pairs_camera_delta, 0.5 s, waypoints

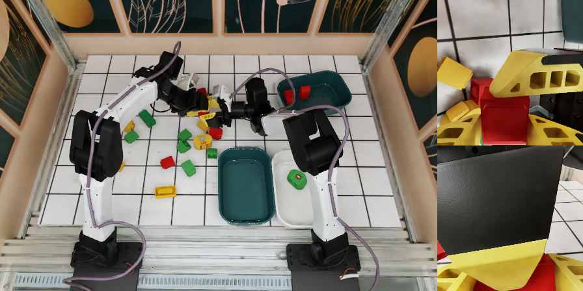R -47 -111 1028, -98 0 21, 10 -88 46, 47. L -54 -113 1021, 63 27 73, 78 -21 -59, 33. Camera 964, -1 -48 -88

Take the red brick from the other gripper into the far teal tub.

R: position x=+4 y=+3 z=+2 rotation rx=+0.0 ry=-0.2 rz=-0.4 grip=-45 | L: position x=-2 y=+2 z=-1 rotation rx=-0.5 ry=+0.3 rz=-0.2 grip=+21
